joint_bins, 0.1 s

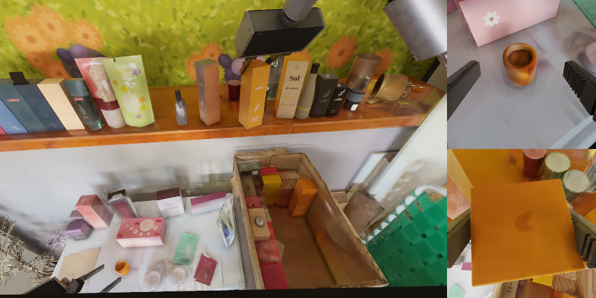R joints 14 88 38 -58 57 94 29, 675 -90 536, 63 21 -75, 31 -95 0, 57. L joints 120 106 -108 -126 -42 62 62, 326 339 66, 71 -38 -59, -47 -88 0, 66. Torso joints 656. Base. Head 0 41. Camera 143 -1 724, 75 -1 -67, -2 -100 0

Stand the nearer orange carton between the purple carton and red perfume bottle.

128 131 129 136 127 125 124 48 128 128 128 128 128 128 128 185 128 128 128 128 128 128
